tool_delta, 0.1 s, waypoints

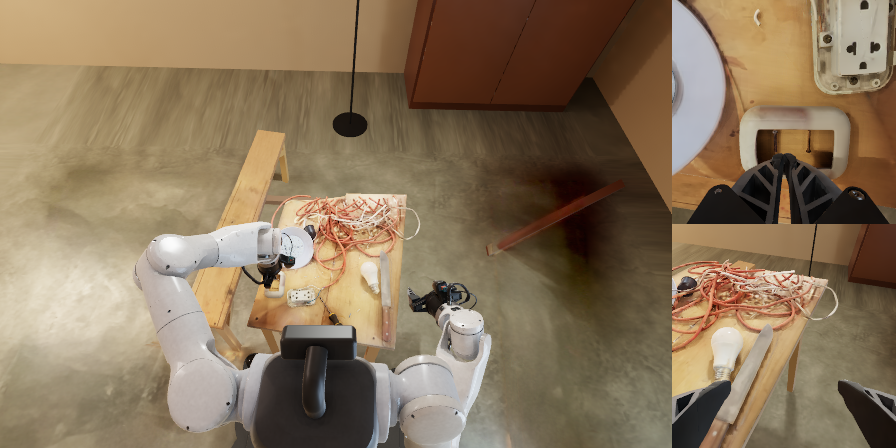R 283 1056 462, -21 60 77, 96 -1 27, 82. L -194 1179 552, 0 100 0, -1 0 -100, 1. Camera 1222, 2 84 55, 100 -2 0

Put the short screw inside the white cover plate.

L502500504500500500499
